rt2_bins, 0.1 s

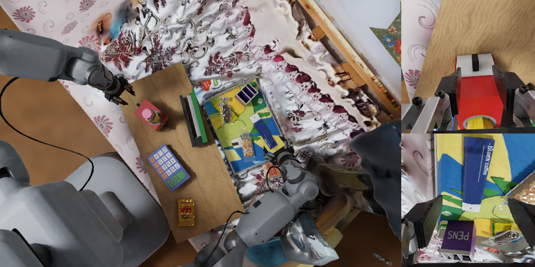R 657 -188 101, 17 48 -86, -98 7 -16, 70. L 340 267 198, 7 -30 -95, 98 21 0, 34. Camera 438 -45 1390, 2 5 -100, 78 -63 -1

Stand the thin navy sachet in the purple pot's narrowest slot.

0 128 126 127 129 132 125 78 128 128 128 128 128 128 170
